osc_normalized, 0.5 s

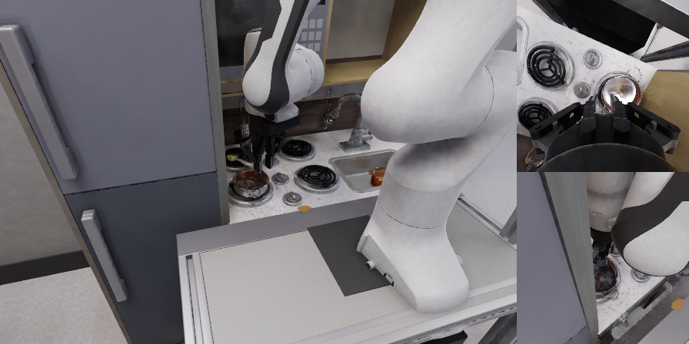R 338 163 149, 0 -1 -100, -38 93 -1, 28. Camera -308 359 588, 79 -22 -57, -27 -96 0

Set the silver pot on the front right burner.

[0.003, -0.009, -0.086, 0.000, 0.000, 0.000, 0.34]
